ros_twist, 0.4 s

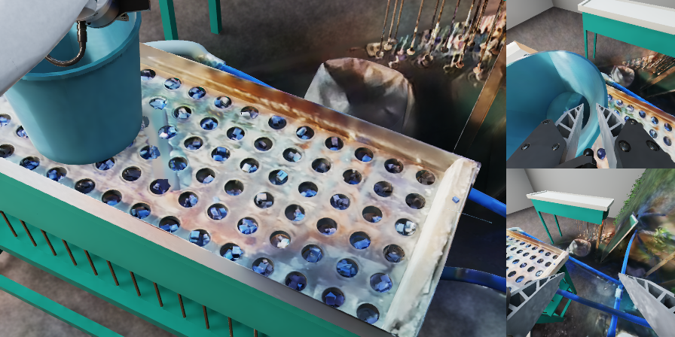R 554 -292 240, 78 22 -59, 29 -96 2, 82. L 623 477 265, 58 26 -77, 40 -92 -1, 19. Camera 3 2 865, 57 23 -79, 36 -93 -2

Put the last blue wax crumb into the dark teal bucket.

right_twist: {linear: {x: 0.000, y: 0.000, z: 0.000}, angular: {x: 0.00, y: 0.00, z: 0.00}}
right_gripper: {position: 0.082}
left_twist: {linear: {x: 0.007, y: -0.143, z: -0.006}, angular: {x: 0.06, y: -0.09, z: -0.14}}
left_gripper: {position: 0.021}
